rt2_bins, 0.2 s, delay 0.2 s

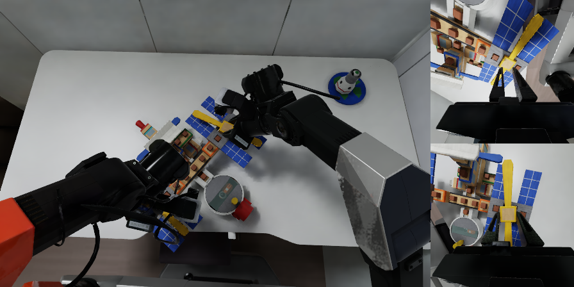R 413 7 118, 18 53 -83, 93 -37 -3, 31. L 213 160 128, 0 1 -100, -99 13 0, 19. Camera 178 23 690, 32 2 -95, 8 -100 0

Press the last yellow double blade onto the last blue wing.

0 128 127 127 127 129 128 203 128 128 126 129 130 128 204
